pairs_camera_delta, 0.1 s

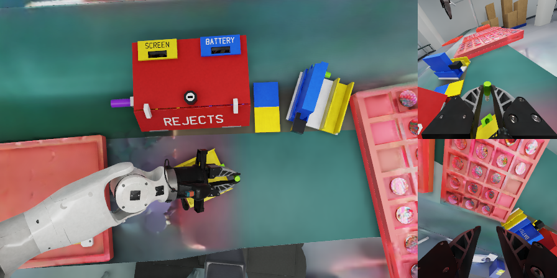R 501 -85 606, -4 -6 100, -87 50 0, 32. L 60 93 782, 91 -1 42, -7 98 18, 13. Camera 868, -5 -9 -99

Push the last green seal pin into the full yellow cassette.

R: position x=+0 y=+0 z=+0 grip=+1 | L: position x=-17 y=-10 z=+0 rotation rx=-7.6 ry=+3.7 rz=-3.3 grip=-13
